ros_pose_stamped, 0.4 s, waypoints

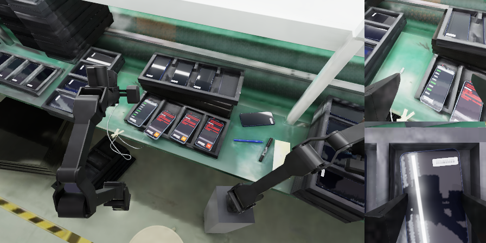R 137 -669 130, -18 -32 -93, -88 47 0, 63. L 356 226 277, 77 -1 -64, -1 -100 -1, 86. Camera -149 -35 866, 53 2 -85, 1 -100 -2
right_pose: {position: {x: 0.1373, y: -0.6694, z: 0.1297}, orientation: {x: 0.505, y: -0.843, z: 0.096, w: 0.161}}
right_gripper: {position: 0.0629}
left_pose: {position: {x: 0.3557, y: 0.2259, z: 0.2773}, orientation: {x: -0.905, y: 0.008, z: -0.424, w: 0.000}}
left_gripper: {position: 0.0860}

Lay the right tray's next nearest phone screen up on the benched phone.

right_pose: {position: {x: 0.1370, y: -0.6698, z: 0.1273}, orientation: {x: 0.506, y: -0.842, z: 0.096, w: 0.162}}
right_gripper: {position: 0.0810}
left_pose: {position: {x: 0.3557, y: 0.2257, z: 0.2772}, orientation: {x: -0.905, y: 0.008, z: -0.425, w: 0.000}}
